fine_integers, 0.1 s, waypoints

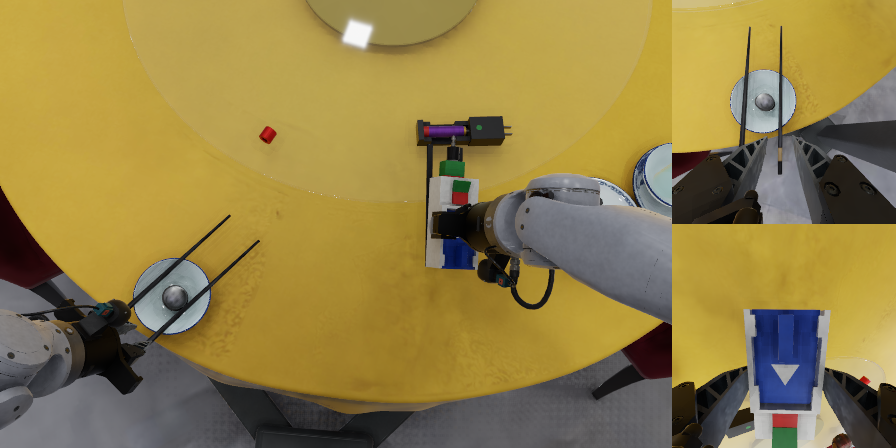R 418 -197 93, 26 32 -91, -11 95 31, 62. L 220 234 98, 28 -24 -93, -64 -77 0, 29. Camera 130 -48 940, 31 3 -95, 8 -100 0
41796,-19707,9276,-1010,28239,4664,6190,21981,23424,9845,27868,-10078,5349,2931

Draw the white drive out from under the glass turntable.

44441,-12274,10944,3040,27318,6549,4960,21949,23426,9822,27811,-10174,5348,3010
